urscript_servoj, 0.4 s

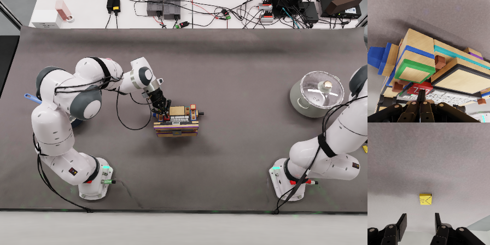R joints -18 31 -37 -124 -28 125 -43, 164 -988 62, -69 -15 -71, 21 -98 0, 47. L joints -37 25 3 -123 -48 116 -31, 302 139 68, -60 -39 -70, 54 -84 1, 1. Camera -154 26 1214, 34 1 -94, 1 -100 -1
servoj([-0.3063, 0.5343, -0.6425, -2.1684, -0.4847, 2.1887, -0.7583]) # right
rq_move(120) # right
servoj([-0.6396, 0.4389, 0.0507, -2.1488, -0.8358, 2.0261, -0.5496]) # left
rq_move(253) # left

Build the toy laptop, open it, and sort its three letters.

servoj([-0.3269, 0.5801, -0.6262, -2.1331, -0.4628, 2.1931, -0.7699]) # right
rq_move(121) # right
servoj([-0.6402, 0.4651, 0.0484, -2.1491, -0.8390, 2.0352, -0.5395]) # left
rq_move(255) # left
